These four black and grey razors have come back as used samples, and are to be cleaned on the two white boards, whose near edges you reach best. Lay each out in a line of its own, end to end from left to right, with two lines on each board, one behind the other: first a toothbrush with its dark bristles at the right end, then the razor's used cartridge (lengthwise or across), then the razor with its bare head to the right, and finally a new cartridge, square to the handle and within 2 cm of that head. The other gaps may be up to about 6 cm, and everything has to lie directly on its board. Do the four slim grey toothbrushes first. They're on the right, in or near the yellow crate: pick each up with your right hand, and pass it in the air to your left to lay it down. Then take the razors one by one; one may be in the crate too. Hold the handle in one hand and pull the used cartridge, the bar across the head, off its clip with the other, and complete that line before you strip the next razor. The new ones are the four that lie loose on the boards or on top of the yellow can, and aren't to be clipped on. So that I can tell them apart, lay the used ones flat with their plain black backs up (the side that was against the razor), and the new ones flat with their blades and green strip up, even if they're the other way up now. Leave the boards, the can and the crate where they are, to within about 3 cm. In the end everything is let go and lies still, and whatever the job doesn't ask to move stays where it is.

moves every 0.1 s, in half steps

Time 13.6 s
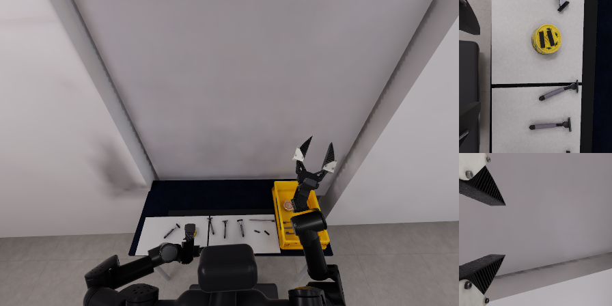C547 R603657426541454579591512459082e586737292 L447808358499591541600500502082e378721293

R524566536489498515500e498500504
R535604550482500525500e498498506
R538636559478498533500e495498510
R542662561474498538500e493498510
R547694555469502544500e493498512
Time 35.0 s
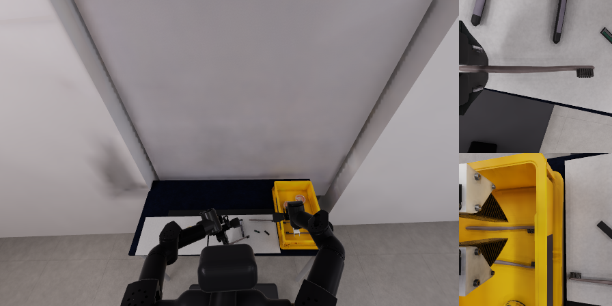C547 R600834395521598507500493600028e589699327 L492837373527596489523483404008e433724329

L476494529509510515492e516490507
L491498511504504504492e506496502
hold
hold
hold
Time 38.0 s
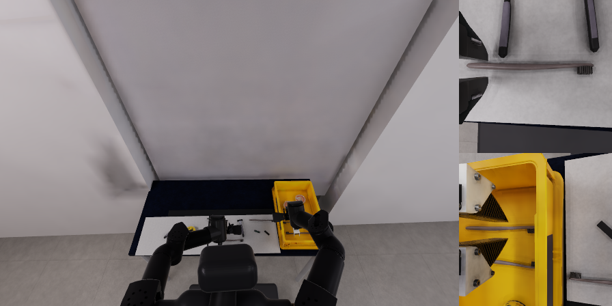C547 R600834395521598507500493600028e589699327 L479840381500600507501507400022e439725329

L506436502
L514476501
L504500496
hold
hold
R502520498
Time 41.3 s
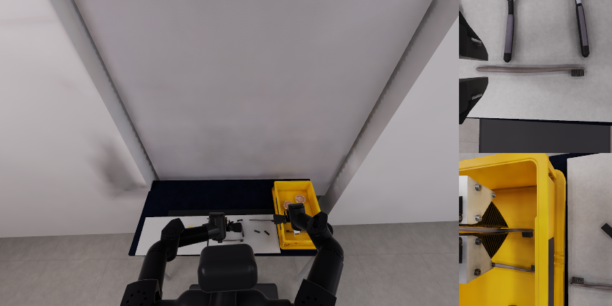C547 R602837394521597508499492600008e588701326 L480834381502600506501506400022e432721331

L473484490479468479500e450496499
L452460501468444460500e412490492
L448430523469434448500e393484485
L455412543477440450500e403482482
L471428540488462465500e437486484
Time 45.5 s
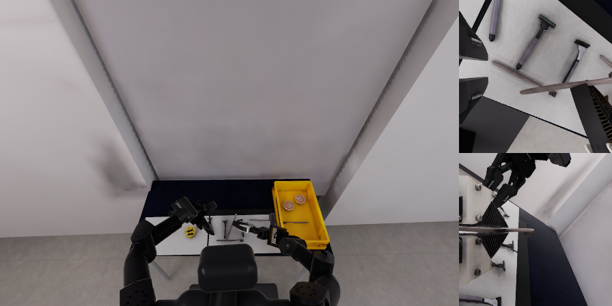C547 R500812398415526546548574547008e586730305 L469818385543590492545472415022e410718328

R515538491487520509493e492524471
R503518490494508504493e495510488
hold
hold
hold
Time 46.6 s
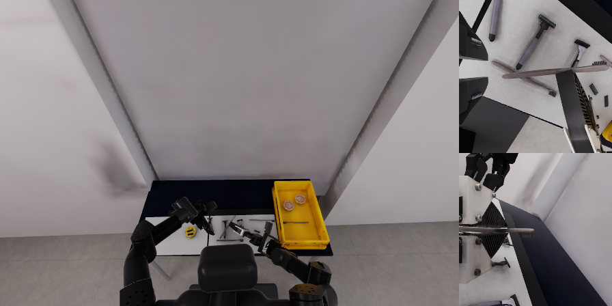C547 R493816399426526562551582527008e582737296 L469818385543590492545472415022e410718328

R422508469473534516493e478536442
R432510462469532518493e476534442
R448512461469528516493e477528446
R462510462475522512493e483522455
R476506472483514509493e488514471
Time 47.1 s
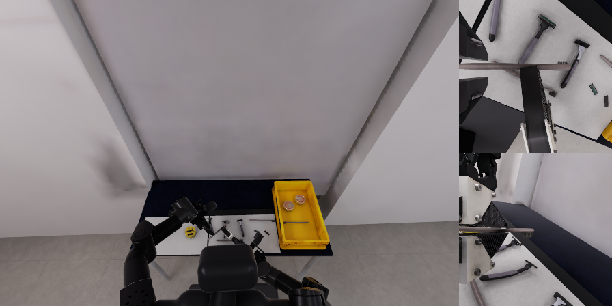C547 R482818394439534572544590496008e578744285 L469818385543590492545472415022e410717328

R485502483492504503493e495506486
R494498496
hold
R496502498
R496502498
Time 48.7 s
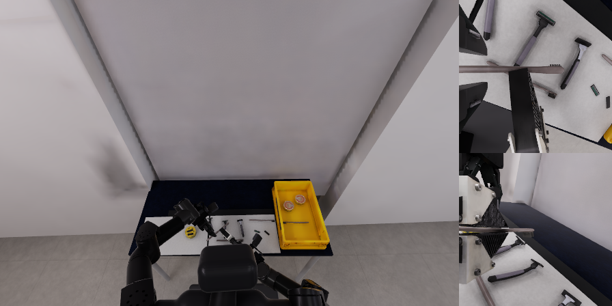C547 R480819392440535572543590492008e577745283 L471823385544590492544471415036e414720328

L502516496
L500516496
L500512496
L498508496500498500463
L496506498500498500463
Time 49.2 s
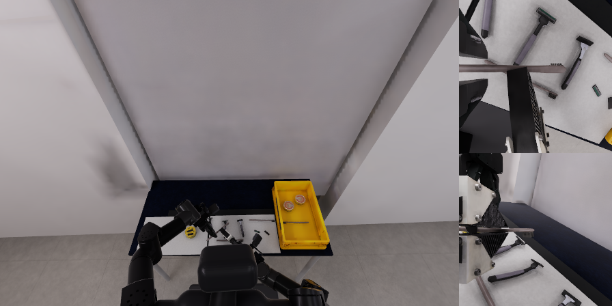C547 R480819392440535572543590492008e577745283 L472825385544590492544471415018e416721328

L496502498500500500473
L498502500500500500492
L498502500500500500492
L498502500500500500492
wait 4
R500498500500502500522
R500500500500500500522
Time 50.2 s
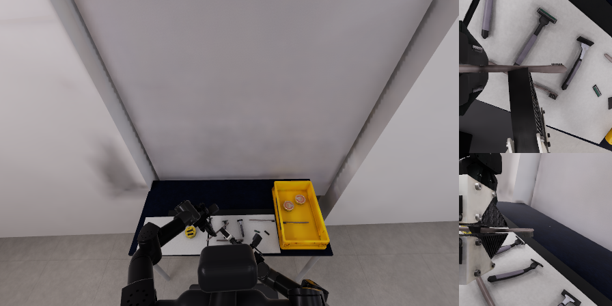C547 R480819392440535572543590492014e577745283 L472826385544590492544471415009e415721327

R500500500500500500518
R502500500500500500509
hold
hold
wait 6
R513494487e515498489
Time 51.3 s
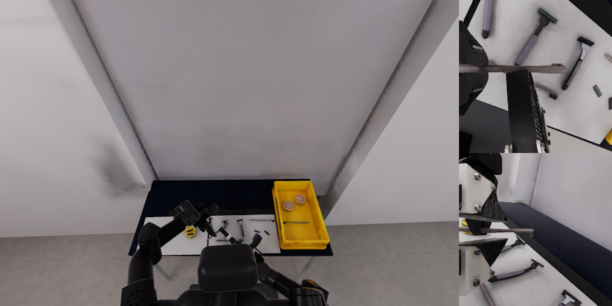C547 R480819391440535572543590492028e577745283 L472826385544590492544471415009e415721327

R539482458e548488465
R559476430e576476447
R552484431e567476452
R529498460e536486474
R509504485
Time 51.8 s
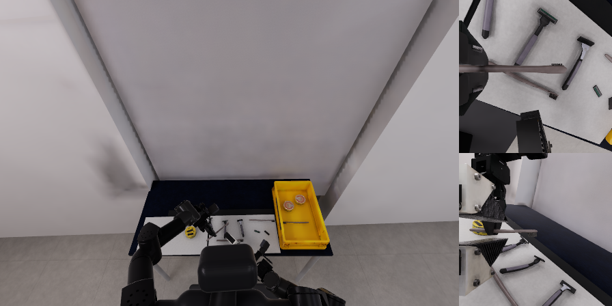C547 R489813381440535572543590492028e589741275 L472826385544590492544471415009e415721327

R502502496
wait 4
R509506511498502498500e500500504
R534522538492510494500e495500514
R569540575487520487500e490500529
R601548607483530485500e485500545
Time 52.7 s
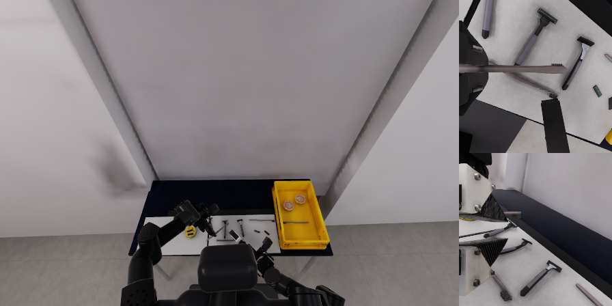C547 R500821389450545574547586479028e588740278 L472826385544590492544471415009e415721327

R630550624477540483500e480498557
R650548628471546482500e478494567
R655538620467548486500e475488575
R654526602463550490500e473484578
R641512579460550495500e473478578
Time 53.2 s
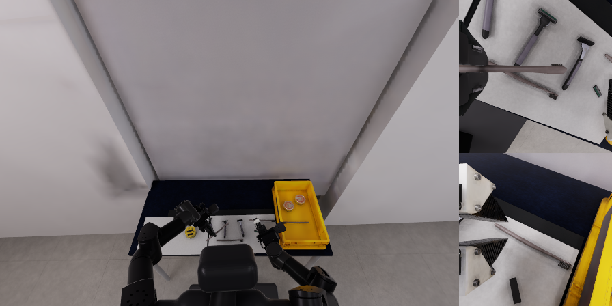C547 R541836413490575566539564434028e583738294 L472826385544590492544471415009e415721327

R617502555460548501500e473474578
R590492532460544505500e473470574
R559480516463540510500e474468566
R532472508467534514500e476468559
R510470501473526514500e481472549
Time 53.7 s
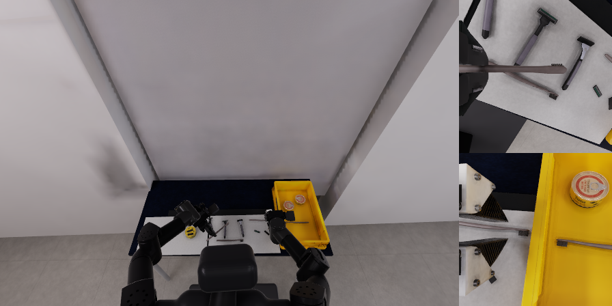C547 R560836414503594535506535406028e578731309 L472826385544590492544471415009e415721327

R500472500481518513500e486476535
R494480502490510507500e491486521
R496490506496504504500e493492512
R494496504
R496498502
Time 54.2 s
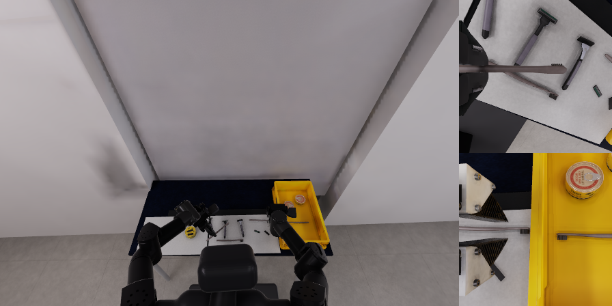C547 R560833414500596528498528404028e576729313 L472826385544590492544471415009e416721327

R496498502
R496498502
R496498502
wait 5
L511516485501508510492e514504503
L535550448506530530492e548512507
L569572416517554549492e584522507
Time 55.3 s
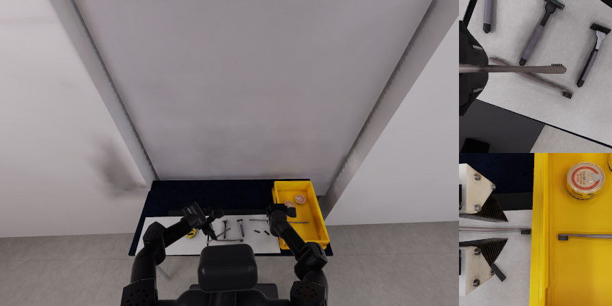C547 R560833414500596528498528404028e576728314 L473831381533594492540478411009e420722328

L588564415529568554492e602524502
L584538439533564544492e594520496
L558516468526544526492e561512494
L523504487511518511492e522504497
hold
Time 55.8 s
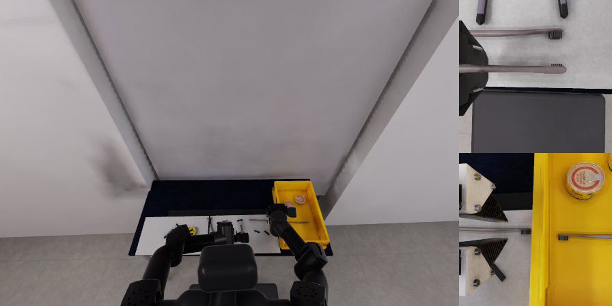C547 R560833414500596528498528404028e576728314 L489840369500600507501507400009e439726328

hold
hold
hold
L500510502
L502520500
L502526496
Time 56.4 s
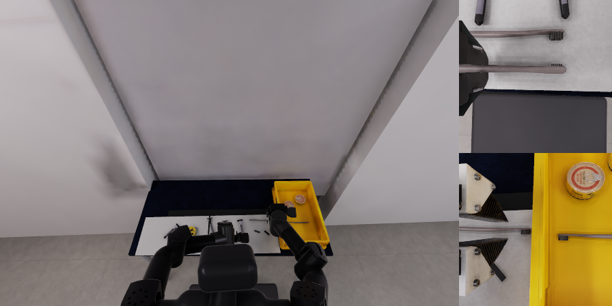C547 R560833414500596528498528404028e576728314 L489842369499600507501507400009e440727327

L502526496
L500516500500500498515
L500506498500500498515
L500500500500500500512
L502500498500500500505
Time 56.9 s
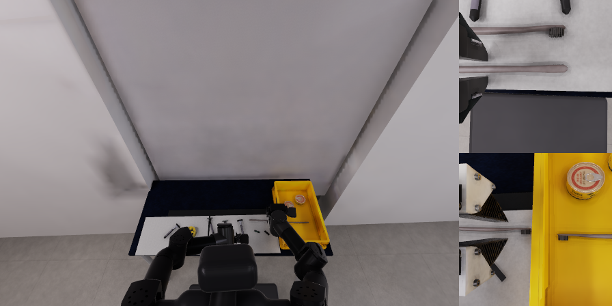C547 R560833414500596528498528404028e576728314 L489844369500600508501508400021e441728326

hold
hold
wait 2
L500460498
L500420494
L510438503
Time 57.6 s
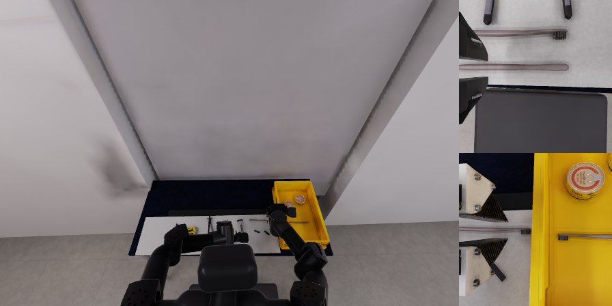C547 R560833414500596528498528404028e576728314 L488837368499600507502507400021e437726328

L512478503
hold
hold
hold
R496520506500502498490
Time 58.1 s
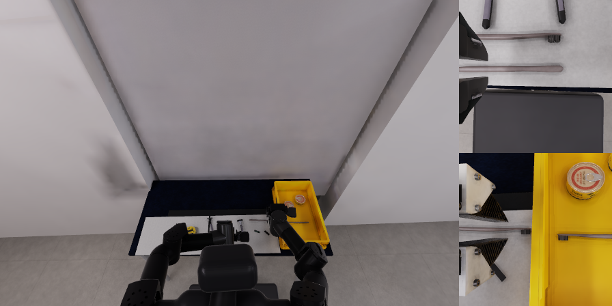C547 R560834414500596528497528404027e575728314 L489835368500600508501508400021e436725329

R491540511500504498490
R485544513500502500492
R483538513
R491528511
R494520508
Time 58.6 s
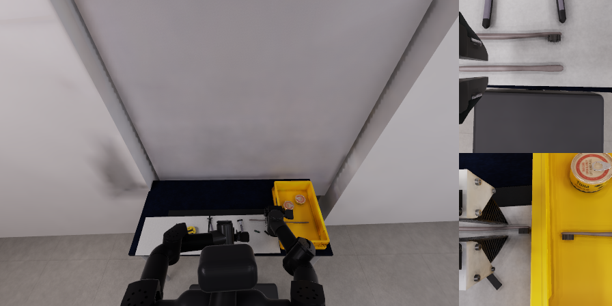C547 R558843417501596528496528404019e565727319 L489835368500600508501508400021e436725329

R496508506500502500482
R498502502500502500482
R498502500500500500488
R502502500500500500494
R502502498500500500494
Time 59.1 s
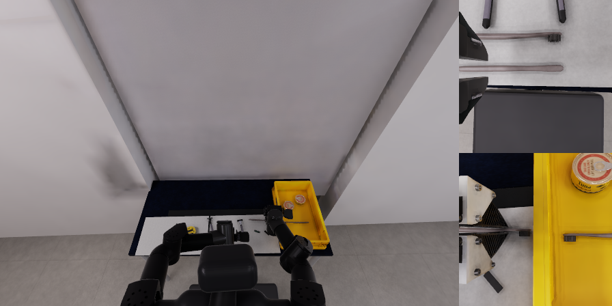C547 R558844418501596528495528404008e563726321 L489835368500600508501508400021e436725329

R502502498500500498494
R500494498
R498488498
R492468499
R492452499
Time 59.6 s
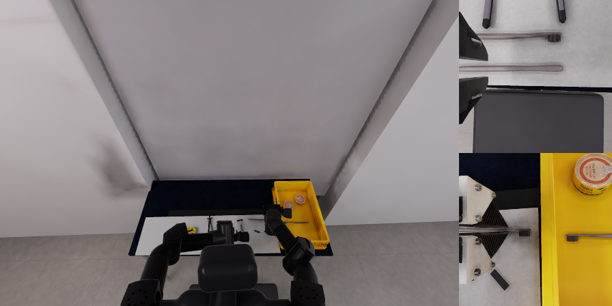C547 R556839417501596527496527404008e565727319 L489835368500600508501508400021e436725329

R496466504
R504490502
R508502497
R506500498
R504498500
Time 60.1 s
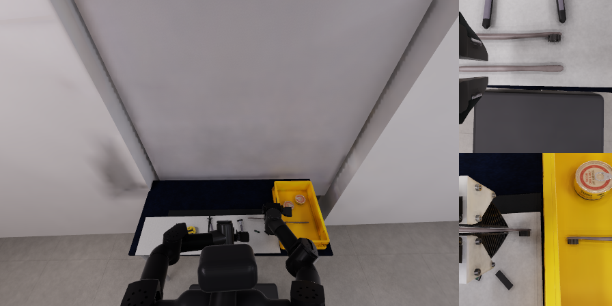C547 R555836417501596528496528404008e568727318 L489835368500600508501508400021e435725329

hold
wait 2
L482500499490490497500e490498501
L440500498471460488500e460496499
L397488510451426475500e426492497
L384462529445408458500e402488492
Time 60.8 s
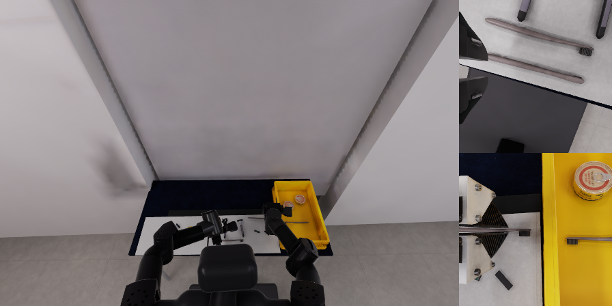C547 R556836417501596528496528404008e568727318 L476832366516597482535478409021e426723329

L399432552453406447500e399484486
L415418569469418448500e415482483
L442438556484446463500e445488486
L476474527495478484500e480496495
L502496504
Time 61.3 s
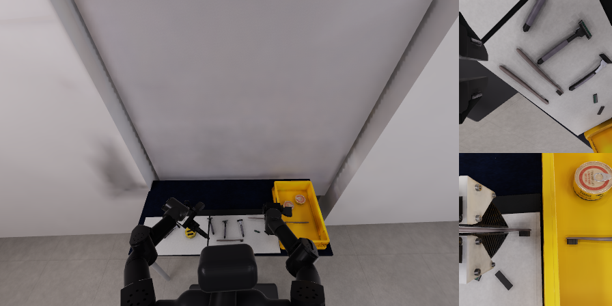C547 R556836417501596528496528404008e568727318 L461819377555582481560446441021e410720326

L506500498
hold
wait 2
R497498508504496498494e502500498
R484492527514484493494e506506492
R457484545529466486494e513512483
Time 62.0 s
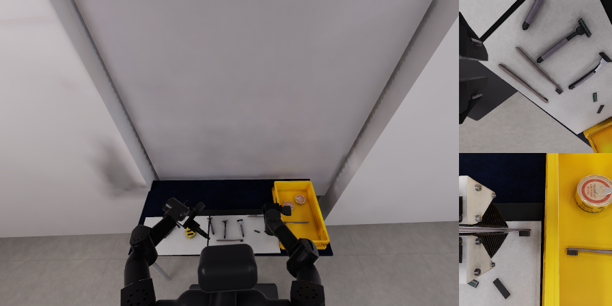C547 R555835420503594533501533405008e569728317 L461819377555581481560446441021e410720326

R413478547541450483494e522518473
R364476523545438485494e528520468
R315478482547430493494e530520462
R276478432544426503494e533520458
R261482375535424510494e533518456
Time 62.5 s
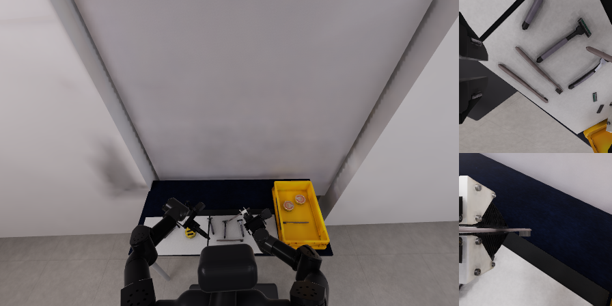C547 R509825421476570568551568448008e576733309 L461819377555581481560446441021e410720326

R270482333527430518494e533516458
R307480319519440521494e528512464
R358480339511454519494e524508471
R420488395505474512494e515504483
R473496456502490504494e506502492
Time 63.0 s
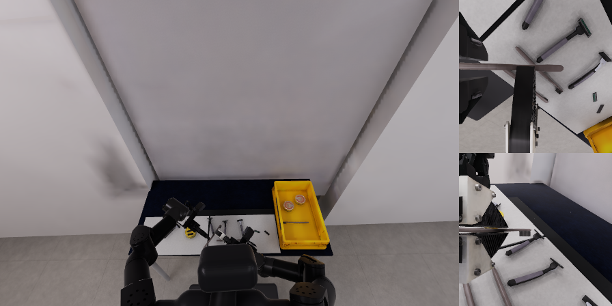C547 R471820387440554559555581481008e581735302 L461819377555581481560446441021e410720326

R497500490
hold
hold
hold
hold
L506510498500502500515
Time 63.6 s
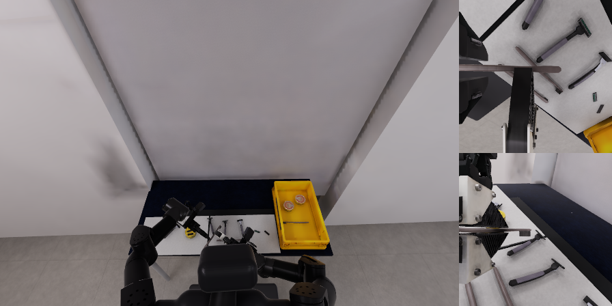C547 R471820387440554559555581481008e582735301 L461819377555581481560446441021e410720326

L510518497500502500515
L510520495500502502511
L504518496500500502505
L502512498
L500512496
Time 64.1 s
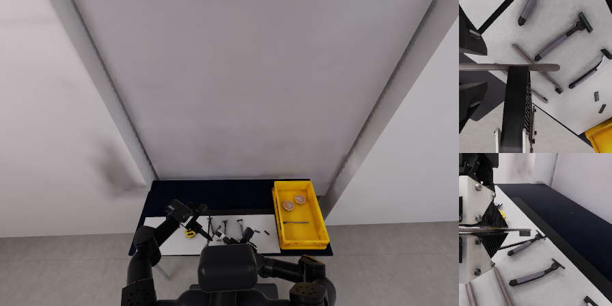C547 R471820386440554559555581481008e582735301 L465822376555581480559446440036e414722326

L502512498
L504512496
L504512496
L500510498
L498504500500502500463
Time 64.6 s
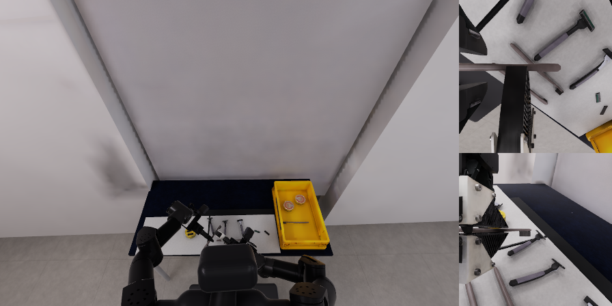C547 R471820386440554559555581481008e582735301 L466825376555581480559446440032e416723326

L496502500500502500463
L496502500500500502473
L500500500500500502492
L500498500500500500492
L500498502500500500492
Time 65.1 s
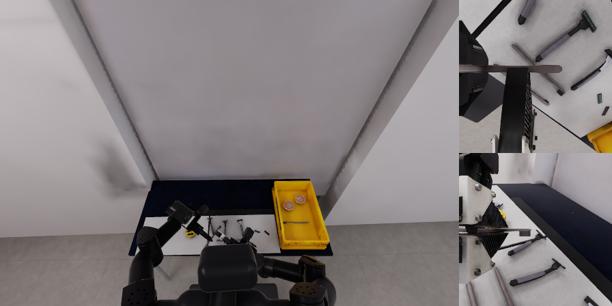C547 R471820386440554559555581481008e582735301 L466825376555581480559446440009e416723326

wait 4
R500500500500500500521
R500500500500500500522
R500500500500500500518
R500500500500500500509
hold
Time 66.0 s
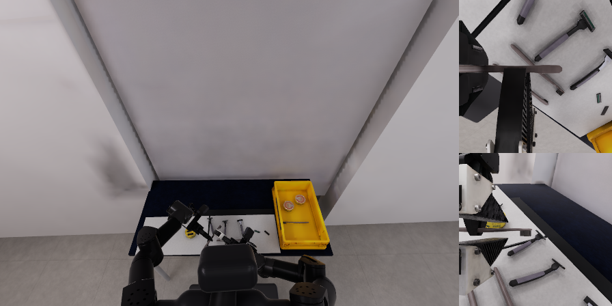C547 R471820386440554559555581481027e582735301 L466825376555581480559446440009e416723326

hold
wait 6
L473506514508508506492
L448510531515516513492
L454506531513514511492
L449504515511512509492
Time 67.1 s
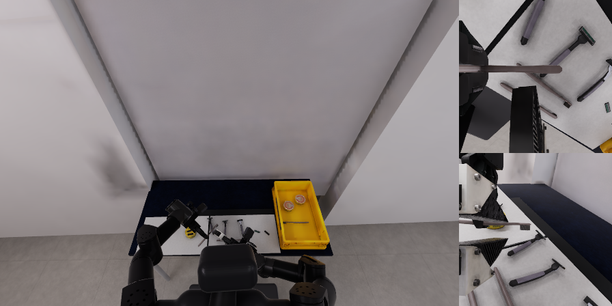C547 R471820386440554559555581481027e582735301 L457826380547586483556455431009e415722327

L436508504513514511492
L426510501515516513492
L462506500510510507492
L464506500508510504492
L444508500511514509492
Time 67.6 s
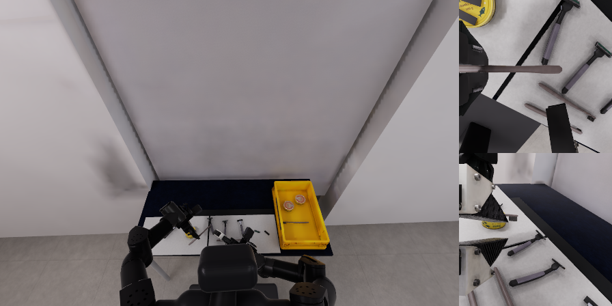C547 R471820386440554559555581481027e582735301 L442828381538592488552468421009e406720324

L424512497513514513492
L458508497508510506492
L464508496508510504492
L444510498511514509492
L424512495513514513492
